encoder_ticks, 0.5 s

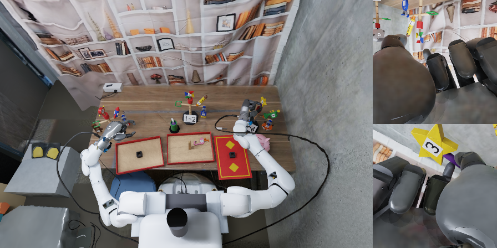R joints -38 -66 -28 -116 -115 16 56, 617 -483 294, 29 -96 1, -95 -29 -8, 7, tips -32 -156 229, -32 -170 229, -9 -140 134, 11 -142 126, 27 -153 114. L joints 66 25 -37 -104 1 -39 -50, 448 299 328, 26 -77 -58, 92 2 39, 36, tips -42 146 228, -41 191 229, -13 148 138, 9 151 137, 24 157 120. Camera -110 -33 1416, 47 2 -88, 0 -100 -2
1611,1297,1731,729,743,2228,2682,7,-32,-156,229,-32,-170,229,-9,-140,134,11,-142,126,27,-153,114,2801,2330,1628,862,2056,1599,1479,36,-42,146,228,-41,191,229,-13,148,138,9,151,137,24,157,120

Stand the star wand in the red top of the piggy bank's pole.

1605,1305,1721,740,729,2217,2676,0,-32,-155,229,-32,-170,229,-9,-140,134,11,-142,126,27,-153,114,2801,2330,1628,862,2056,1599,1479,39,-42,146,228,-41,191,229,-13,148,138,9,151,137,24,157,120
